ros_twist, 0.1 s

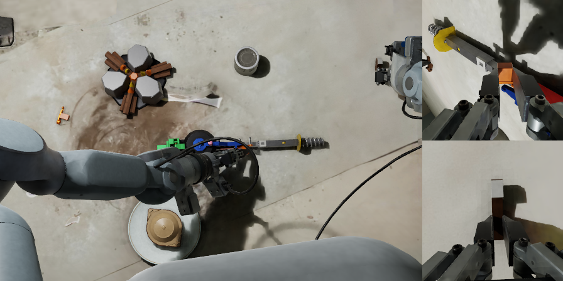R 476 -468 14, 39 -5 -92, -13 -99 0, 10. L 319 -90 31, 23 -69 -68, 6 71 -70, 15. Camera 117 19 1204, 20 -3 -98, -14 -99 0

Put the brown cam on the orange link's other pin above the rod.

right_twist: {linear: {x: -0.005, y: 0.010, z: 0.080}, angular: {x: 0.00, y: 0.00, z: 0.00}}
right_gripper: {position: 0.000}
left_twist: {linear: {x: 0.000, y: 0.000, z: 0.000}, angular: {x: 0.00, y: 0.00, z: 0.00}}
left_gripper: {position: 0.000}
